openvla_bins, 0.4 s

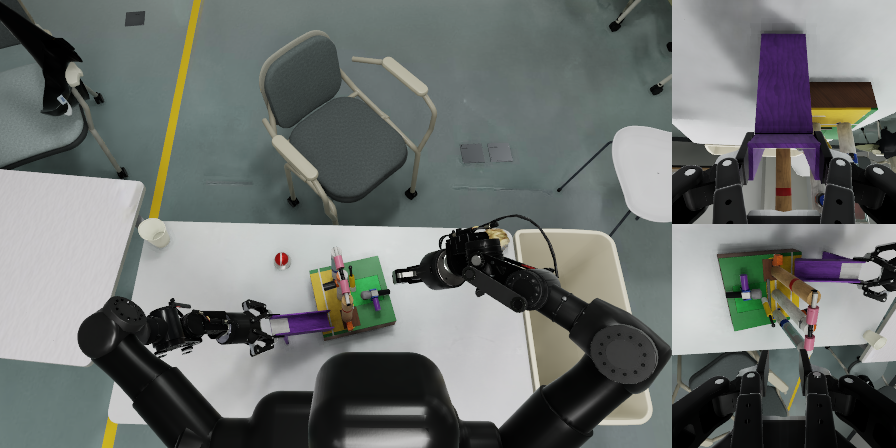R 145 117 1017, -41 21 89, -90 3 -43, 30. L -153 269 1230, 68 13 72, -23 -89 39, 53. Camera 1372, 0 -41 -91

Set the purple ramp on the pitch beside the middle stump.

128 128 128 128 128 128 88 128 130 131 128 128 128 35
